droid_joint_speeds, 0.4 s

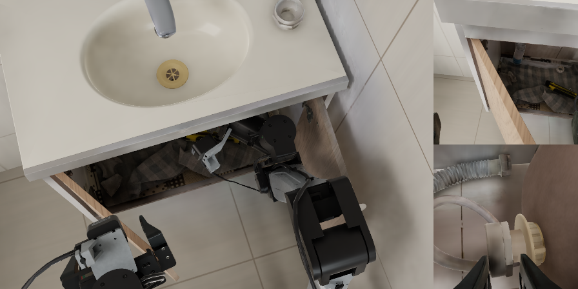R joints 4 108 44 75 -45 -82, 441 11 322, 64 76 13, -7 -10 99, 24. L joints 7 40 74 -66 -4 -4, 189 176 459, 83 17 -53, 21 -98 2, 98. Camera 43 52 1245, 31 -7 -95, -22 -98 0

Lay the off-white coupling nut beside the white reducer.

[0.03, 0.05, 0.04, 0.00, 0.04, -0.01, 0.83, 0.00, 0.00, 0.00, 0.00, 0.00, 0.00, 0.00]
